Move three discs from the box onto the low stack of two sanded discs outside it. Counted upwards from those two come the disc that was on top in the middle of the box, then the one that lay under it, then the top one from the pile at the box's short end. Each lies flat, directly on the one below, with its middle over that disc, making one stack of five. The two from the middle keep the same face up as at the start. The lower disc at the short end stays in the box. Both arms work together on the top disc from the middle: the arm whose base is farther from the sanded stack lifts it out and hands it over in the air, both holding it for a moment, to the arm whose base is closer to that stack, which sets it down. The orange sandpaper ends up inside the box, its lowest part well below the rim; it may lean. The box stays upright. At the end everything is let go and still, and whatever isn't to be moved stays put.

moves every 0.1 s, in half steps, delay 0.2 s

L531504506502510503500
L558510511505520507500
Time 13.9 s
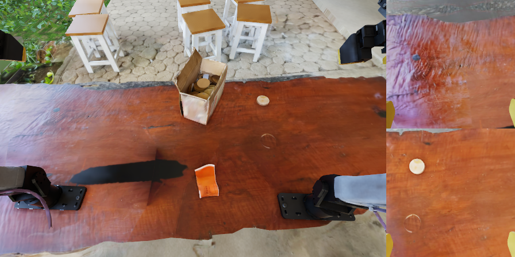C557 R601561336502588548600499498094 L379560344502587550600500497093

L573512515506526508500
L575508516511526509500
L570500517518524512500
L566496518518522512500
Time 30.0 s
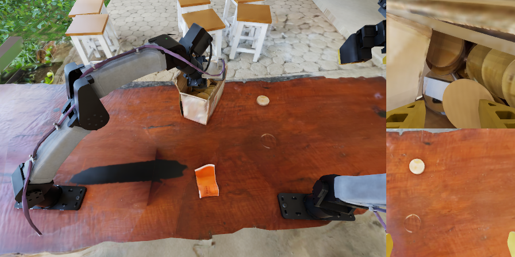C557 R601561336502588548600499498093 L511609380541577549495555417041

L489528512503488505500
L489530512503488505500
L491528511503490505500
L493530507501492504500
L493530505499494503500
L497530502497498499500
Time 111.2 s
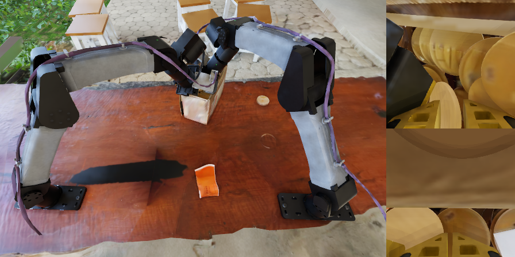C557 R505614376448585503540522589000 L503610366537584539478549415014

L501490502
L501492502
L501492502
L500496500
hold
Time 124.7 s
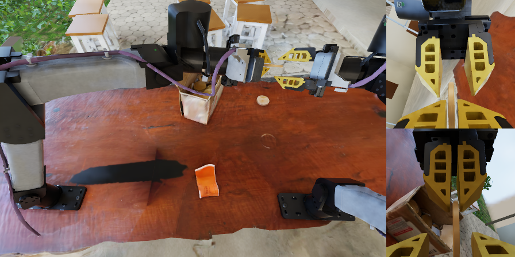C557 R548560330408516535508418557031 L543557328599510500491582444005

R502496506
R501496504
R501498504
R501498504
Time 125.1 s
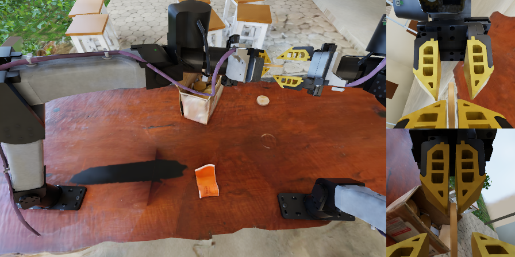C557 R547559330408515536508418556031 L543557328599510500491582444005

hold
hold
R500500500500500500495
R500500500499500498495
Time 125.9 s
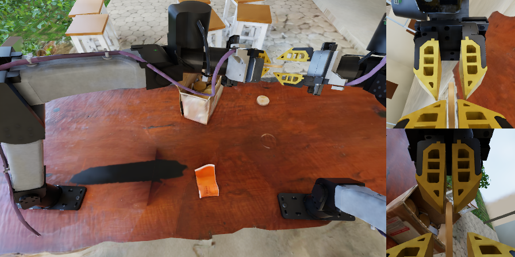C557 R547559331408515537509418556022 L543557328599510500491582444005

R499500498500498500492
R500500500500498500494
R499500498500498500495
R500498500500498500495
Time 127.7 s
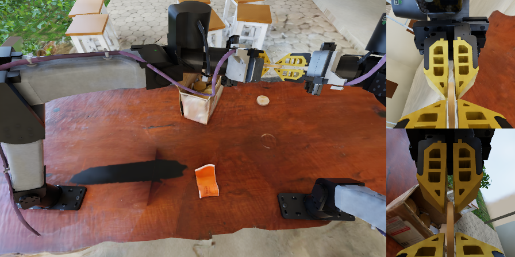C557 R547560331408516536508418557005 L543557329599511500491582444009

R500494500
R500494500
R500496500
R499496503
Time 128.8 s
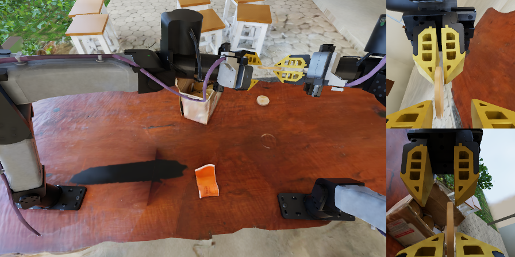C557 R547560330408516535507419558005 L536561328599514501489581442028

R503500505 L410506472488500521500
R502500503 L405512471485500525500
R502502503 L426504481488500518500
R513520515500508493500 L425506479488498518500
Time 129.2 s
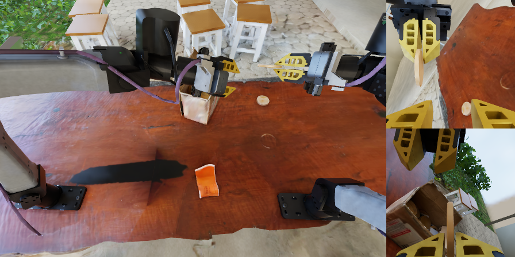C557 R547559330408515535507417556005 L524564324597525500481576437028

R524536527501514487500 L421514474488498521500
R531552537502520482500 L405526468484498526500
R523552530499516484500 L424512477486498519500
R522562528495516482500 L424510477486498519500
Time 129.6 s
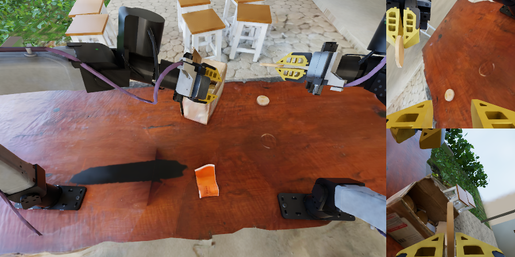C557 R549560332410516539508415553005 L513567320594535499473569433028

R525572529494516480500 L419516474485500520500
R531584534492518478500 L406530466482500527500
R524578525490514482500 L422518471486500519500
R528588527489516481500 L423516470486500519500
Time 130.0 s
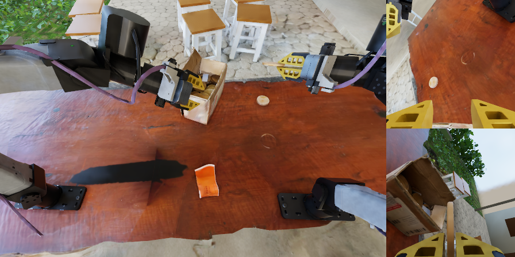C557 R552563337415521548505412548005 L503571317589545498468561428028

R532594532491518480500 L418522469486500522500
R539604539491520477500 L408530466483500524500
R541604542494522477500 L402530463482500527500
R542596544499522474500 L399532460482502530500
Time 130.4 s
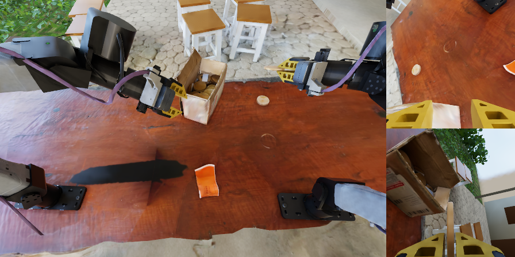C557 R557571342421528555502412548005 L492574314584554497463552423028

R540588543503522473500 L400532457482502530500
R543588545505522472500 L426526466486504522500
R546592549506524469500 L451518471490504514500
R542584544505522472500 L472508481495506506500
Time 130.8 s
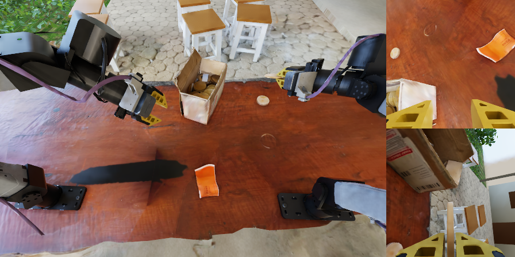C557 R562582349431537563498413549005 L480578311576565494459541419028

R542584544505522472500 L480504485495504503500
R545584544507524471500 L483500485
R543580541506522474500 L484498487
R540582540505522472500 L488496489
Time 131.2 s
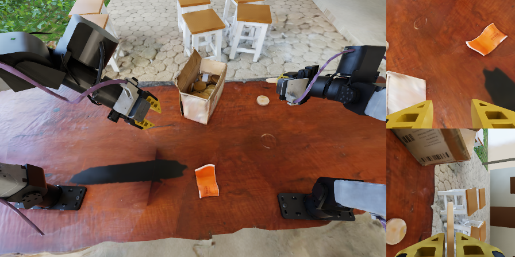C557 R568593356444543571493412548005 L477580309573568492457537418028

R537574540507522471500 L491494494
R532570536508520473500 L495498496
R523556523505514479500
R510550515504508485500
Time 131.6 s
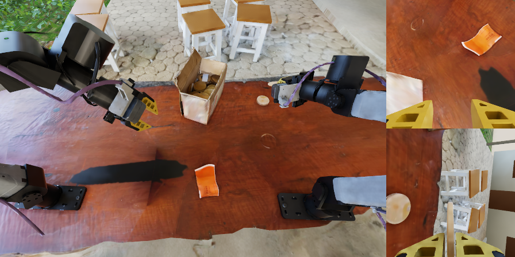C557 R575603362458547577489413547005 L475580308573568490456536418028

R501548512504502488500
R494552509500500490500
R491552504499498491500
R490544500500498493500
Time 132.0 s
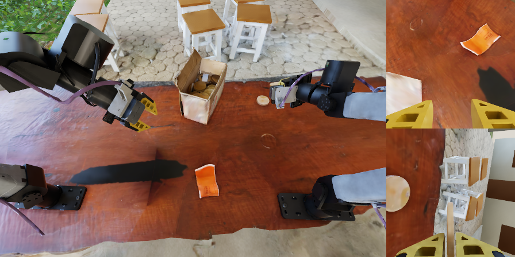C557 R579607367466548581486412546005 L475580308573568490455536418028

R490542500499498496500
R491544497498498494500
R488544496497496495500
R488544494497496495500
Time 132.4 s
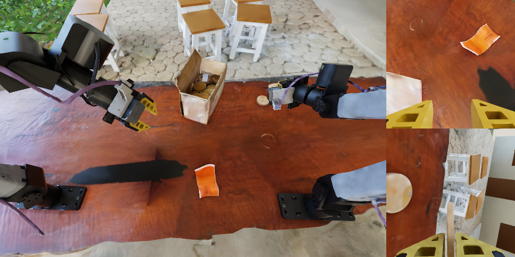C557 R579611369468547582486412545005 L475580308573568490455536418028

R487538492497496495500
R488534489497496495500
R488530486497496495500
R487532485495496496500
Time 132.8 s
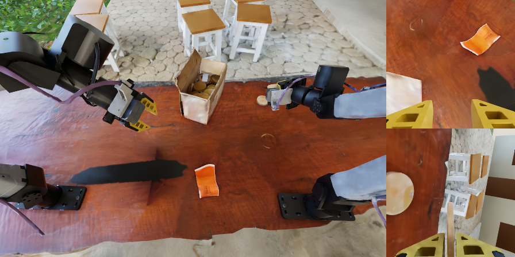C557 R579613370468547582485412545005 L475580308573568490455536418028

R487534485495496496500
R487534485495496496500
R489530488493496497500
R495516493
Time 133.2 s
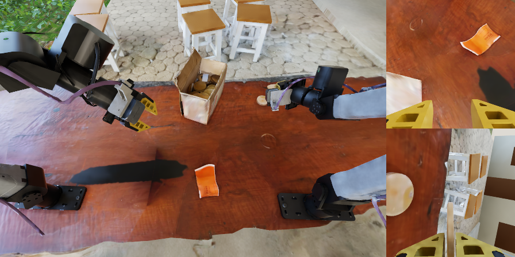C557 R579614369468547582485412544005 L475580308573568490455536418028

R499504498
hold
hold
R495518506
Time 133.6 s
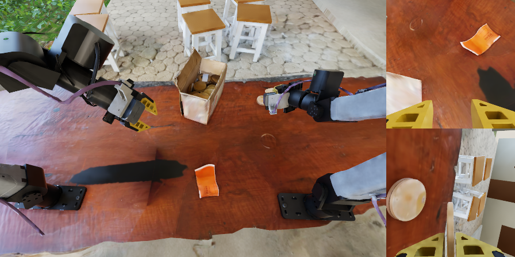C557 R578616368467549581483413546005 L475580308573568490455536418028

R490530514
R488538518
R491526516
R495512518
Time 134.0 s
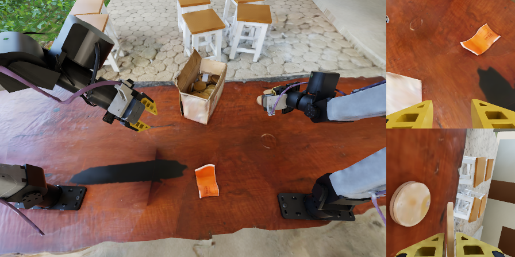C557 R577620369467550580482414547005 L475580308573568490455536418028

R498506518506502501500
R497508517
R497508514
R497500514
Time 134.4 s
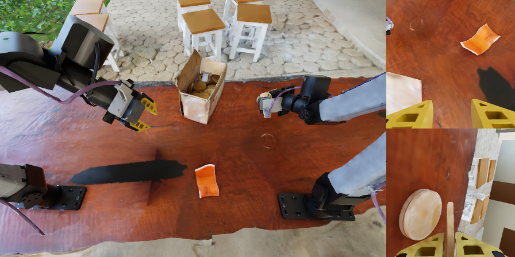C557 R576625370467551579481414547005 L475580308573568490455536418028

R499500513
R499502513
R499504513
R498502511
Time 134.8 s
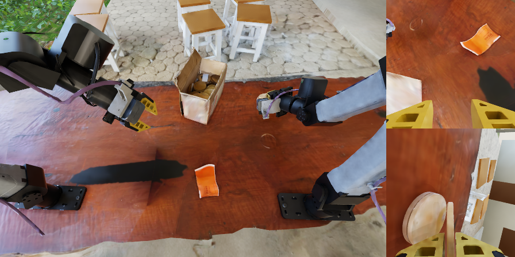C557 R575627371467551580481414547005 L475580308573568490455536418028

R500498510
R498496508
R500496507
R500496507
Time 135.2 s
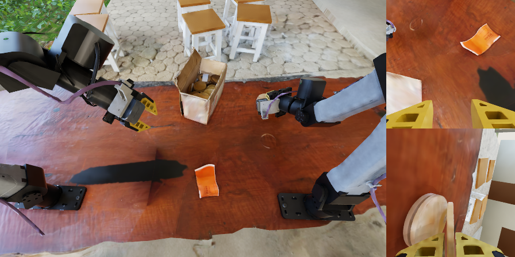C557 R575628372467550580481413546005 L475580308573568490455536418028

R500496507
R499496506
R499496506
R499496506
R499496506
R501498504
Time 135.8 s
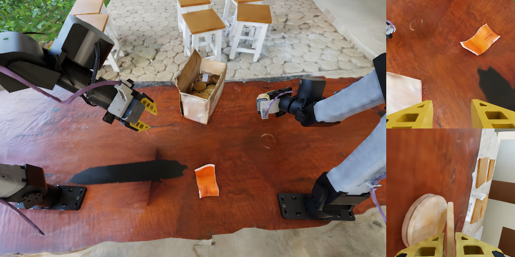C557 R575627372467550580482413546005 L475580308573568490455536418028

hold
hold
R501502497500500500514
R501502497500500500512
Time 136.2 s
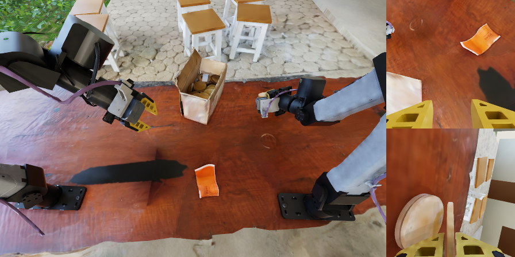C557 R575627373467549581483413546005 L475580308573568490455536418028

R499502498500500500508
hold
hold
hold
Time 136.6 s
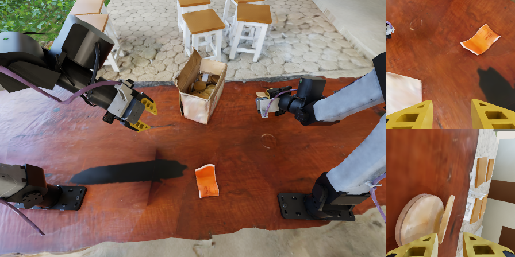C557 R575627373467549581483413546017 L475580308573568490455536418028

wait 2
R507496483
R513492466
R521484449
R522466444
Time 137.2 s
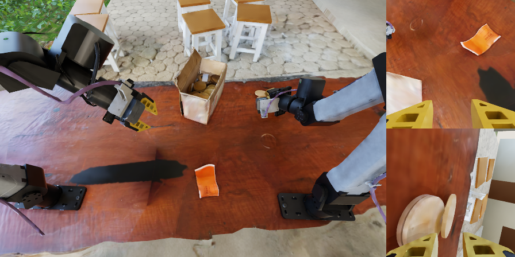C557 R575628372467550580483413547017 L475580308573568490455536418028

R516434450504500502500
R505424448497500502500
R473428461478502510500
R447444473459508518500
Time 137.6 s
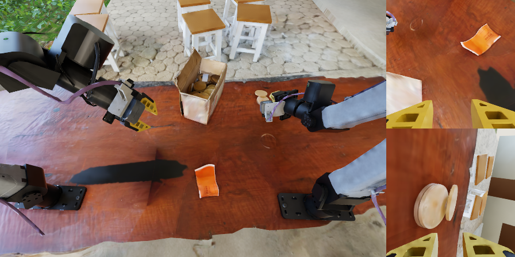C557 R577622366469548582484412545017 L475580308573568490455536418028

R427454490445512523500
R423454495441518524500
R432454489438524523523
R435454487438526523523
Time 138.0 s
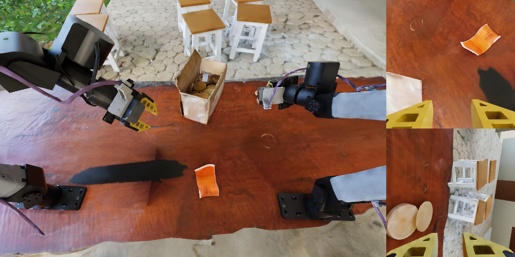C557 R567609366465553577491416554017 L475580308573568490455536418028

R437460486435526523529
R435472484432526521517
R436476481429524520509
R435472479430524519500
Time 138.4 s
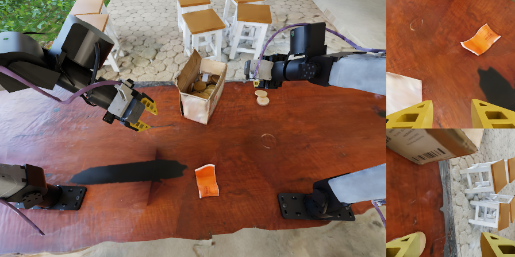C557 R553595370462563567506429570051 L475580308573568490455536418028

R430460480433524519500
R425454479433522519500
R430458476433522519500
R438466470432520521500
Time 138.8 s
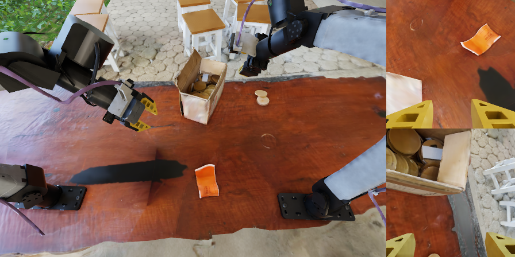C557 R538585375459574554520450584055 L475580308573568490455536418028

R442472465429518520500
R439470464427516521500
R459490455441510514500
R488514440453506506500
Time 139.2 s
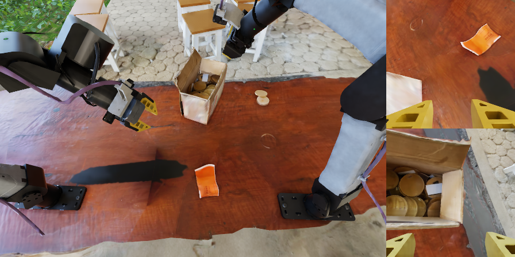C557 R525573380454578542534471590055 L475580308573568490455536418028

R511530432459502497500
R512518450472500498500
R508510463480498499500
R504508471486496500500
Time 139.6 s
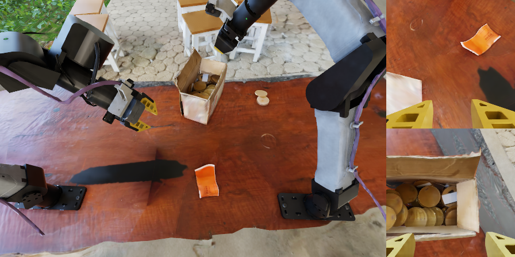C557 R521572378452582532539487591055 L475580308573568490455536418028

R504504478488498501500
R503502486493498500500
R503500493
hold
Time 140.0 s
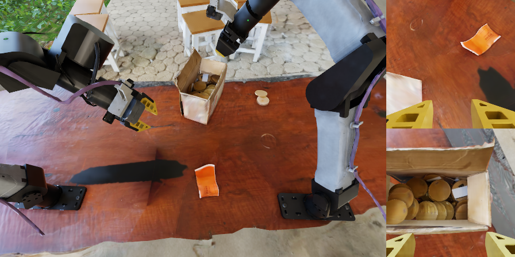C557 R521573374452584526538493592055 L475580308573568490455536418028

R502502503
R501504504
R501504504
R502502503
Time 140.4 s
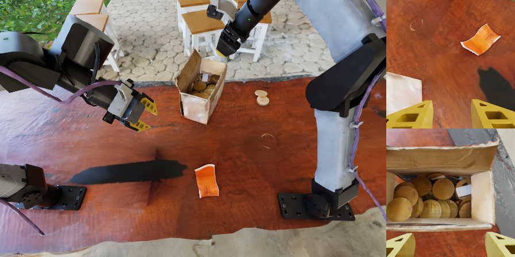C557 R521573373452584524538495592055 L475580308573568490455536418028

R502500503
R502500503
R523520508496514498500
R545542513491526494500
R541534510493524493500
R552506520501534494500
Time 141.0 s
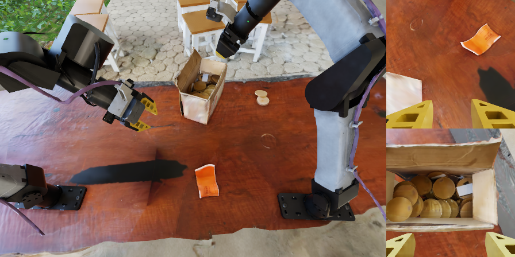C557 R522577372454586521539498592055 L475580308573568490455536418028

R557486526509540496500
R569504523503544493500
R579514526502544492500
R573506528505538494500
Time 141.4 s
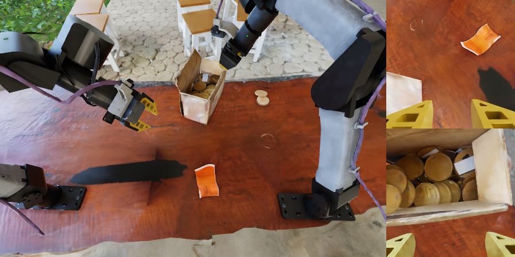C557 R528588373461591517551505586055 L475580308573568490455536418028

R571508526504538492508
R572508523506540491508
R558494521507534493505
R565502521506536491500
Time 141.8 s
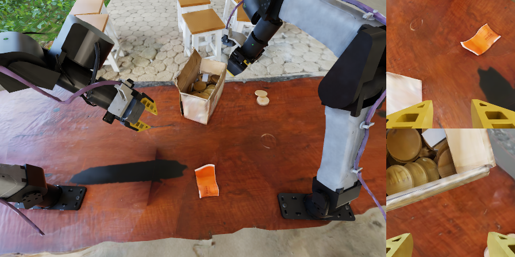C557 R538597375469594516566508575061 L475580308573568490455536418028

R568506524505540489500
R559506518503534491500
R566512518502536489500
R571522522499538488500
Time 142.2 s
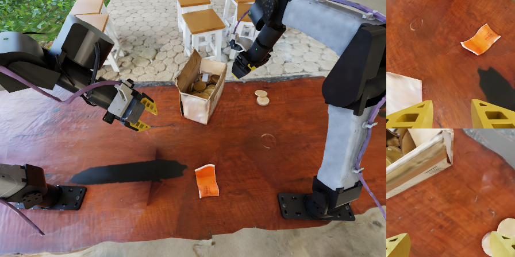C557 R546602377476596516577509564063 L475580308573568490455536418028

R562524516498534489500
R569534518496536488500
R571550519494536487500
R567558517491532487500
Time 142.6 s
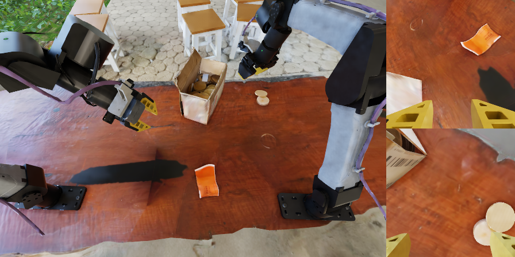C557 R553605378481597517586508551063 L475580308573568490455536418028

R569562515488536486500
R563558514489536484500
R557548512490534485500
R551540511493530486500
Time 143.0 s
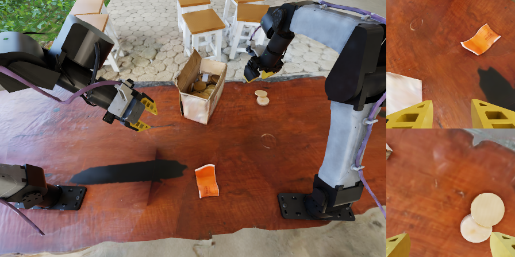C557 R562612380487598514593507537063 L475580308573568490455536418028

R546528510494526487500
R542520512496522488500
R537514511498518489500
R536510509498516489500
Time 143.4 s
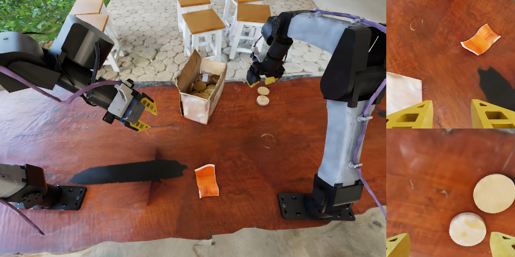C557 R567619381492599509597506525063 L475580308573568490455536418028

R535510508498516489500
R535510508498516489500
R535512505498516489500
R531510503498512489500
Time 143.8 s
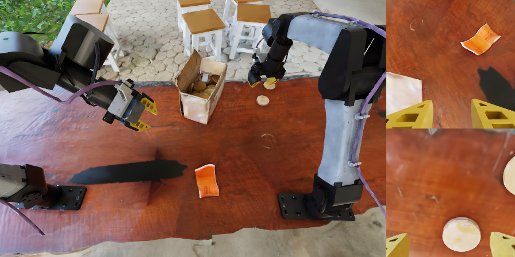C557 R569621383494599509598505520063 L475580308573568490455536418028

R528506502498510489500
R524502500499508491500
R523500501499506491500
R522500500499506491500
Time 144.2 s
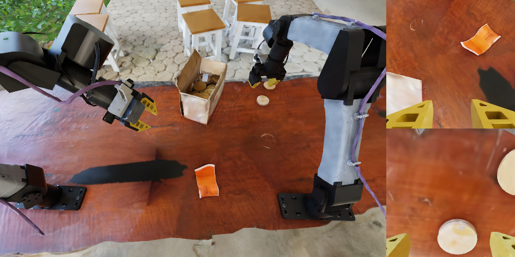C557 R570622383495600508599504516063 L475580308573568490455536418028

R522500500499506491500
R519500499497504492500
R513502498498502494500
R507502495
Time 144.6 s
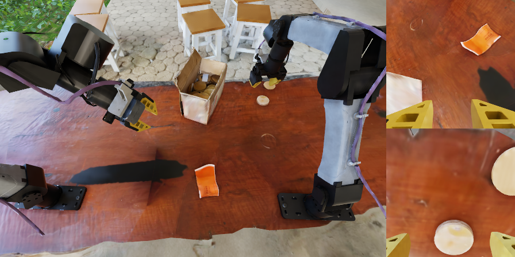C557 R572622384497600508599502514063 L475580308573568490455536418028

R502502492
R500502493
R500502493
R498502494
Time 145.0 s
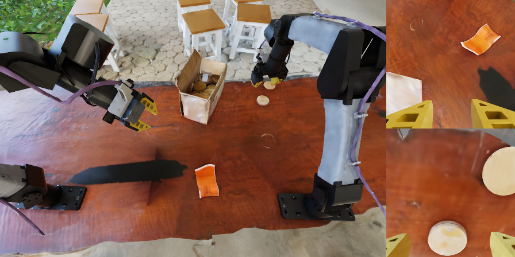C557 R573622384499600509599500514063 L475580308573568490455536418028

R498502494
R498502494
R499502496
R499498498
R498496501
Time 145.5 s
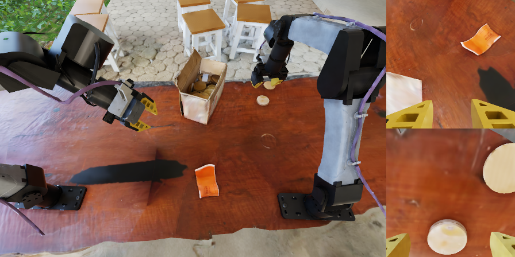C557 R573623383499600507599500514063 L475580308573568490455536418028

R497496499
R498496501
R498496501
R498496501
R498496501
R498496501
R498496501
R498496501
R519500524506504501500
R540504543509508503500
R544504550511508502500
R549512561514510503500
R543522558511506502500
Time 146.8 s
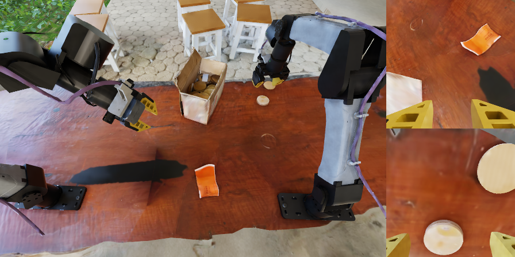C557 R576622385499600509599500511063 L475580308573568490455536418028

R533526558511504502500
R529522556511502502500
R521524548511502502500
R515526543508500502500
